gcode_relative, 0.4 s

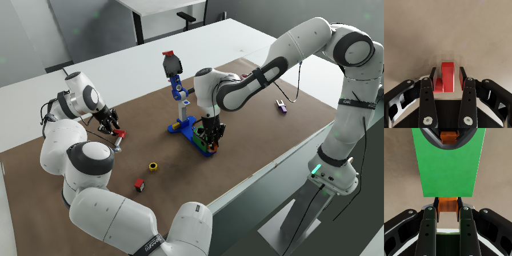R 320 32 74, -26 0 -96, 1 -100 0, 25. L 718 338 28, -12 -25 -96, 64 -76 12, 41. Camera -175 522 868, 57 -42 -70, -59 -81 0

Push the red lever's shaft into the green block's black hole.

T1 G91 G1 X0.0 Y0.0 Z0.0 A0.0 B0.0 C0.0 S0.0
T2 G91 G1 X0.4 Y0.0 Z0.1 A0.0 B0.0 C0.0 S41.9
